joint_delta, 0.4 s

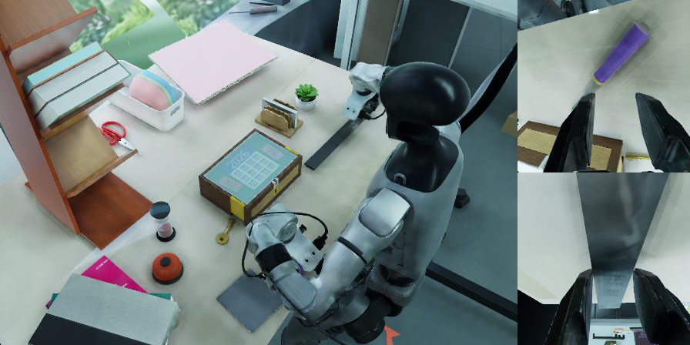R joints -59 -71 75 34 -13 8 65, 260 -403 22, -5 -42 -91, 100 -6 -3, 33. L joints -20 69 -13 -18 21 -73 -73, 165 158 53, 1 -30 -95, 18 94 -30, 33. Camera -129 679 1012, 38 -52 -76, -81 -59 0

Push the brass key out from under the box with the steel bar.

R523464494414513540485467 L353486332397552432440499
